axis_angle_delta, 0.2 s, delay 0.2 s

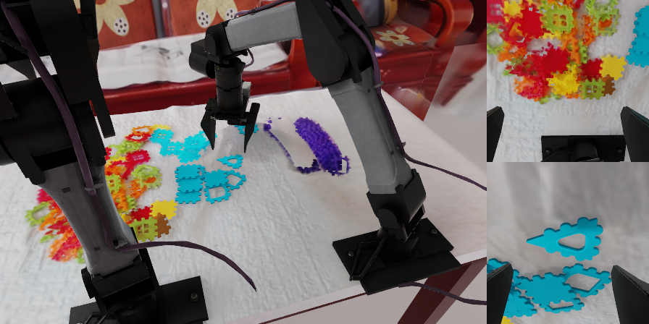R 338 -2 46, 2 -2 -100, -42 -91 1, 74. L 270 274 302, 46 -1 -89, -1 -100 1, 87. Camera -278 136 529, 73 -21 -65, -27 -96 0

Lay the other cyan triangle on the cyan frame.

right position: -0.1 0.0 -1.7; rotation: 0.42 0.76 0.50 1.0; gripper: 7.5
left position: 0.0 0.0 0.0; rotation: -0.39 -0.90 0.17 0.1
